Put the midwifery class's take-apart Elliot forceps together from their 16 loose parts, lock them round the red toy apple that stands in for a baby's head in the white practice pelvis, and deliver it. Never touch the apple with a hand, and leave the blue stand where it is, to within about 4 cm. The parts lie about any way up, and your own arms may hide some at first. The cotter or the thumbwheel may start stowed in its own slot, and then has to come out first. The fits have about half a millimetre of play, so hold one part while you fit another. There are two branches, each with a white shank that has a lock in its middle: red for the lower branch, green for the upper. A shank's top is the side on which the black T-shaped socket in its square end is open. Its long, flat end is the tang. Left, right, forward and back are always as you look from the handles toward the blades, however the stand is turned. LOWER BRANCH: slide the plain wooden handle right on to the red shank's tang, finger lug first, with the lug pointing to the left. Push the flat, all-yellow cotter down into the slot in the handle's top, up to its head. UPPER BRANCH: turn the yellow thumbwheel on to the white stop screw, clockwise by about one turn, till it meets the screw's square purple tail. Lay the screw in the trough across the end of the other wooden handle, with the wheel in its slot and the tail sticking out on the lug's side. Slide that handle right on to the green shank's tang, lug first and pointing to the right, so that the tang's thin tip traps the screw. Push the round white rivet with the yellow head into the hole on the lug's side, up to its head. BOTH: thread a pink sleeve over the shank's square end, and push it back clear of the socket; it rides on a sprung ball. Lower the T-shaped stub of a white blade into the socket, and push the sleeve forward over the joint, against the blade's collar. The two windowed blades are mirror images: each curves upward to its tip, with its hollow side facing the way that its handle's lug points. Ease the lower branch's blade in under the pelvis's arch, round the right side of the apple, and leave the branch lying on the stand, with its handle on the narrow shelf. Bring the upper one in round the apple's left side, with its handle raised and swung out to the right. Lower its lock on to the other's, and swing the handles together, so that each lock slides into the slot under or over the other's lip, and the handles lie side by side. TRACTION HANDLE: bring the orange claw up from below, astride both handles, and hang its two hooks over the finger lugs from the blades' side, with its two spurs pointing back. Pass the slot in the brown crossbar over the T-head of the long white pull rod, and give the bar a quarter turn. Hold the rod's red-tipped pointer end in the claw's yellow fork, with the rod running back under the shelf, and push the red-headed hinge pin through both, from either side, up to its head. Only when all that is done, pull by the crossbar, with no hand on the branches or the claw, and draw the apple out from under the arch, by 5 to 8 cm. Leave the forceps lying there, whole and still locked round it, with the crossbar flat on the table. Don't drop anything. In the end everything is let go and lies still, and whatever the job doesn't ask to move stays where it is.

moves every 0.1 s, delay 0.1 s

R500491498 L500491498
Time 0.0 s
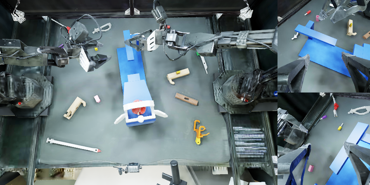C576 R487659343411535527544563564061 L467659331577552537552484416061

R499482496 L500482496
R497466494503499503500 L502465494500499499500
R493451491505497506500 L504451491501499497500
R496440481509495504500 L500442480502502498500
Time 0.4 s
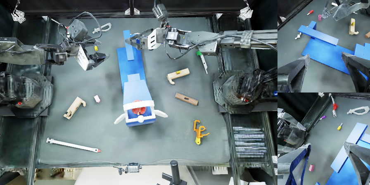C576 R487653343411535528545563564061 L466653331574554539553488416061

R503435475513494501500 L494439470503505501500
R514438465516491495500 L485440460502511505500
R523444460517490490500 L479443455501514507500
R533453456516487486500 L474447453500518508500
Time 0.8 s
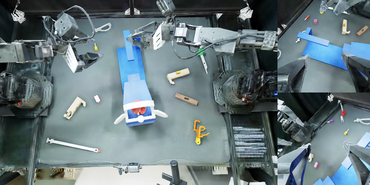C576 R492635333411537526542547578061 L462635320573559534545496411061

R538461454514486484500 L471451452500522508500
R543467454513484484500 L472455456500524506500
R545472453513482484500 L475458459499524504500
R547474455512480485500 L481463466499521501500
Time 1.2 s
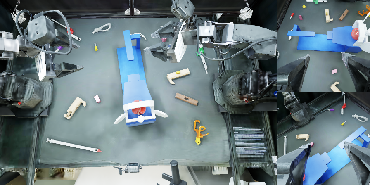C576 R506626320415549519535526590061 L454623306573566517522501402061

R547475456511478486500 L486468472499519500500
R544476460509479488500 L492477482498512499500
R540478464508480489500 L497486491498505498500
R531480472506483492500 L500490497499501497500
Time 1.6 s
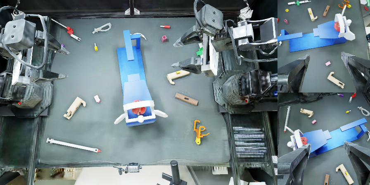C576 R525618304422563505511506599061 L449616297573569501502500400061

R525482477505485494500 L501492499
R514487486503491497500 L501491499
R505491492501496499500 L502493500
R499494496 L502493499
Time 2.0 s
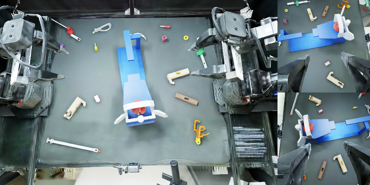C576 R532615299426567499500501600061 L449616297573568501502500400061

R498495498 L502493499
R499494498500499502500 L502492499
R501491498500499503500 L502492499
R500492498500499503500 L501493499
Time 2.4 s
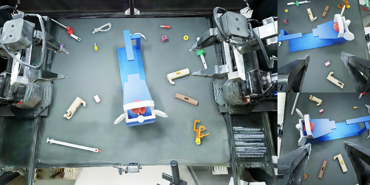C576 R533614299425566499499501600061 L449615297573568501502500400061

R499495498 L501493499
R498496499 L501493499
R497497499 L502492499
R497498499 L502493499
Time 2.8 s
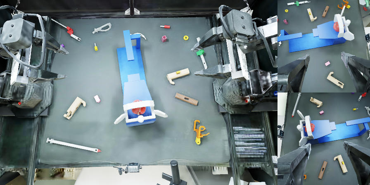C576 R533613299424565498499501600061 L449615297573568501502500400061

R497498499 L501493499
R497498499 L501493498
R498497499 L502492499
R497498499 L502493499
R497499499 L501493499
R497499499 L501493499
R498497499 L502493499
R497498499 L502493499
R490504496505497503483 L501493499
R483512493510494505483 L501493499
R471520496516493509490 L501492498
R463523503521494512500 L502493499
R455526518527495515500 L502492499
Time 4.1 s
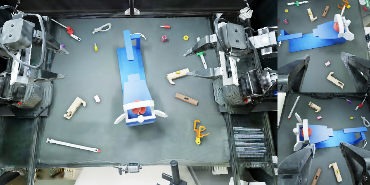C576 R525617299417556504494484599045 L449615297573568501502500400061

R452527529531496516500 L501493499
R457530540531495514500 L501493499
R463534546530494511500 L501493499
R476541549525493506500 L502493499
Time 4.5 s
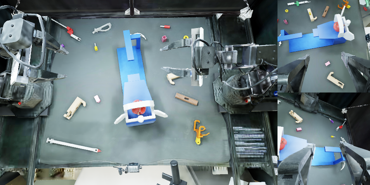C576 R512626309409537516496453588045 L449615297573568501502500400061

R487548546521491501500 L502493499
R499553541514490496500 L502493499
R508557537509490493500 L502492499
R518559530503490490500 L501493498
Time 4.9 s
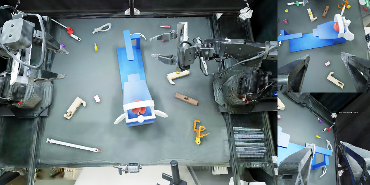C576 R507642326406531516490432573045 L449615297573568501502500400061

R525560527499491489500 L501493498
R532558521493492490500 L501493499
R538558516489493490500 L502493499
R544554509485494491500 L502493499
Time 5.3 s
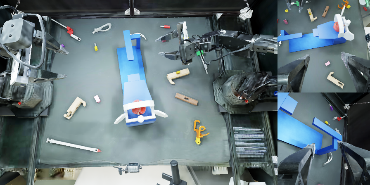C576 R518664337410544504472436572045 L449615297573568501502500400061

R548552504482495492500 L501493499
R552546495476497494500 L502492499
R555542489472498496500 L502492499
R556532479468500500500 L501493498
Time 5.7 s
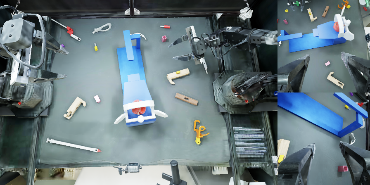C576 R536681338414551489464458583045 L449615297573568501502500400061

R554523473465502504500 L502493498
R541514470466503507500 L501493499
R528508470469504509500 L501493499
R507509474480503507500 L502493499
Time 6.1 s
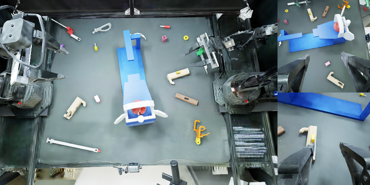C576 R551687333412541476468487594045 L449615297573568501502500400061

R492512480489502504500 L501493499
R490510486495500501500 L501493499
R495505490497499500500 L502493498
R499502493 L502493498
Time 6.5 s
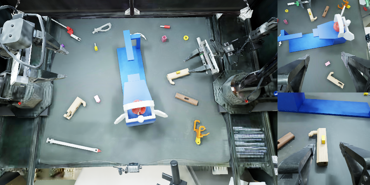C576 R550691328410534473470497595045 L449615297573568501502500400061

R500501494 L501493499
R499501498 L501493499
R499501501 L502493499
L502493499
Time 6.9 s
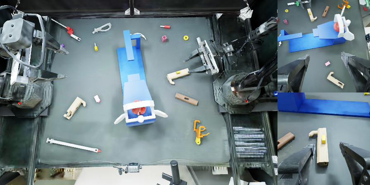C576 R550691328410533473470498596045 L449615297573568501502500400061

L502493498
L502493498
R499501498 L501493499
R499501498 L501493499
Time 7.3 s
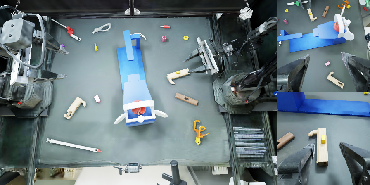C576 R550691328410533473471498596045 L449615297573568501502500400061

L502493499
L502492499
L501493499
L501493498
L501492498
L502492499
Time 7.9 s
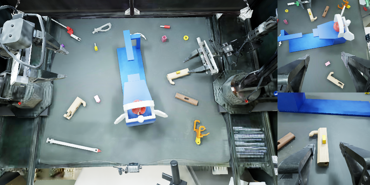C576 R550691328410533472470499595045 L449615297573568501502500400061

L501493499
L501493499
R495503497500500499485 L501493499
R490507494500499499485 L501493499
R488510490499498499491 L501493498
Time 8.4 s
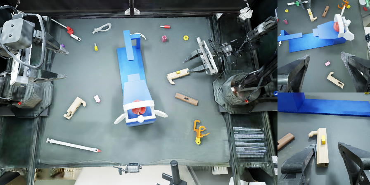C576 R548692327410534472470499595032 L449615297573568501502500400061

R489511490 L501493498
R491510492 L502494499
R492508494 L502494499
R492508495 L502494499
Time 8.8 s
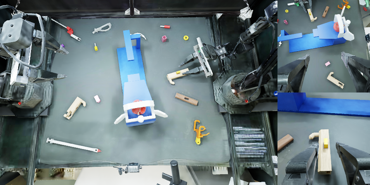C576 R545695325410533471469500595031 L449615297573568501502500400061

R492507495 L501494499
R495505496 L501494499
R499502497 L501495499
L501495499
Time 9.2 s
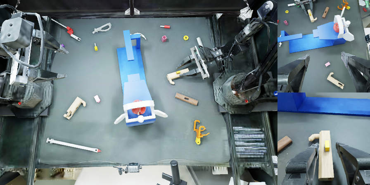C576 R542697324410533471469500595031 L449615297574568501502500400061

R501501499 L501495499
R501501499 L501496499
R501501498 L501497499
R501501499 L501497499
R501501498 L501497499
R502501498 L501497499
R502500498 L501497499
R501500498 L500498499
L500497499
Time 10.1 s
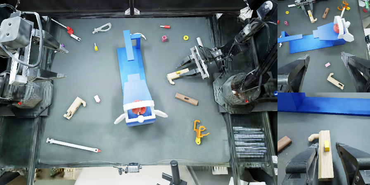C576 R542697324410533471469500595031 L449614297574567501502500400061

R501500498
R501500498500500499469
R502500498500500499469
R501500498500500499483
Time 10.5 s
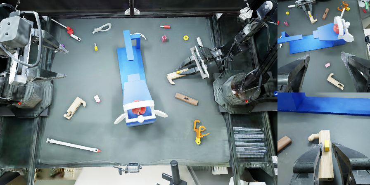C576 R542697324410534471469500595012 L449614297575567501502500400061

R501500498500500499493
R501500499500500499493
R501500498500499500493
hold
R501500498
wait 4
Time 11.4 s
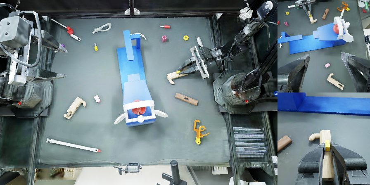C576 R542697324411534470469500595007 L449613297575567501501500400061

hold
R501494500
R501489500
R500485501
R500484501
R501484500
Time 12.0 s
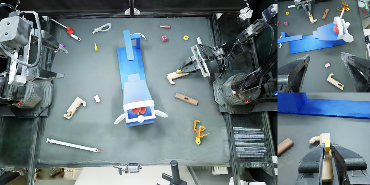C576 R542693324411534470468500595007 L449613297575567501501500400061

R501484499
R501489499
R501494499
R500497499
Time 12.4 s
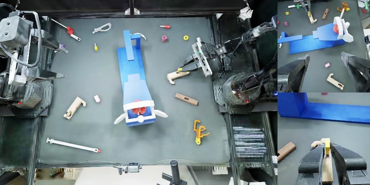C576 R542689324411534469467499594007 L449613297575567501501500400061

hold
hold
hold
R499497500504497500493
R497496501509492501493
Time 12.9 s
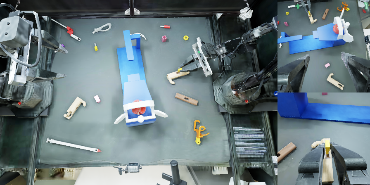C576 R543689323411535469467499594007 L449613297575567501501500400061

R495495502516484502493
R494495504522479502493
R493496505527476503493
R494497505529474503493
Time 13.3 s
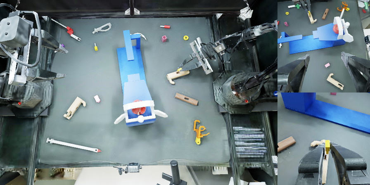C576 R542688323417539460451482585007 L449613297575567501501500400061

R494499507530473503493
R494499508530473503493
R494500510530473504493
R494500511530473505493
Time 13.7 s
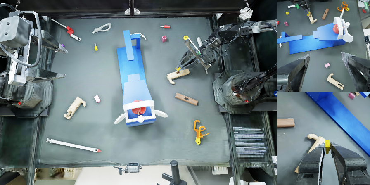C576 R540688324432553450427452548007 L449613297575567501501500400061

R494502512529473505493
R493502513529473505493
R492502514529473506493
R491501515529472506493
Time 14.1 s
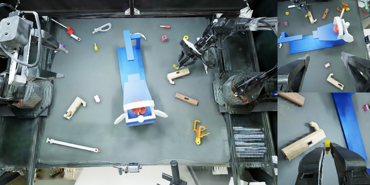C576 R540689326443564449422438509007 L449613297575567501501500400061

R490501517528472506493
R489501518528472507493
R488501518528472507493
R488502518527472507493
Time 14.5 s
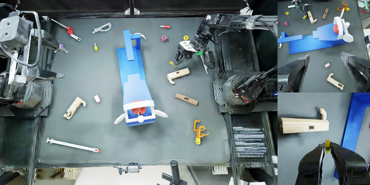C576 R538691330454576454433437462007 L449613297575567501501500400061

R487502518527471507493
R486502519526471506493
R485503518526471506493
R484503518526470506493
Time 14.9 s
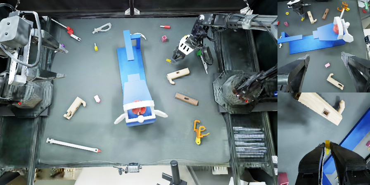C576 R535693335463586466463452420007 L449613297575567501501500400061

R484504518525469506493
R483504517525469506493
R483504517524470506493
R483505516524470506493
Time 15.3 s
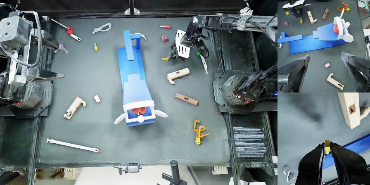C576 R531696339468592478500476403007 L449613297575567501501500400061

R484504514521474505493
R485504513518478504493
R487506510512486503493
R490510508508492503493
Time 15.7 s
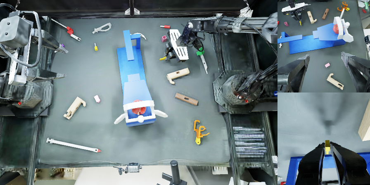C576 R529699342469594487527495404007 L449613297575567501501500400061

R492513507505496503493
R493515505503498502493
R495510502
R496504502
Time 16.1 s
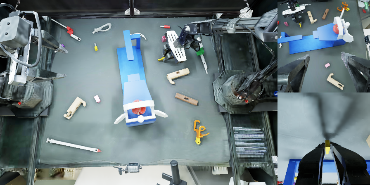C576 R527704343468594489530499404007 L449613297575567501501500400061

R496499502
R496498501
R498501500
R501505498500499499493
R500504499
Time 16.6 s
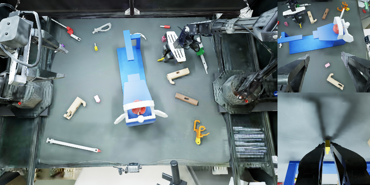C576 R528705343468594489529498404007 L449613297575567501501500400061

hold
R498501500
hold
R498501500
R498501500
R498501500
R498501500
hold
R498501500
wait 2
R498501500
hold
R498500500
hold
R498500500
hold
R498500500
hold
R498500500
R498501500501498500514
R498501500501499500514
R499501500501499500511
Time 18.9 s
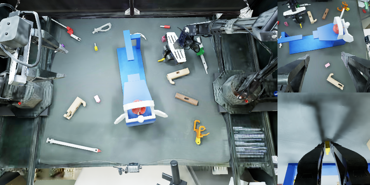C576 R528706343469594488530498404014 L449614297575567501501500400061

R498499502
R498500502
R498500502
R498499502
R499500502
R498500502
R498499502
R498499502
R499499502
R498500502
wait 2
R498500502
R498499502
R499500502
hold
R499499502
R501490502 L499508509503500502484
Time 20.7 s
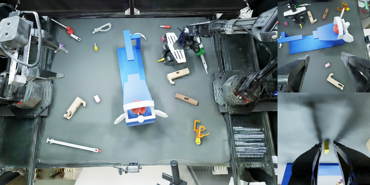C576 R528706342469594488530498405019 L449614297575567501501500400061

R504481503 L498515519507500504484
R505470504500501501500 L497526534511499507491
R505465505 L496533543514499509500
R506469506496511501527 L495538551516500512500
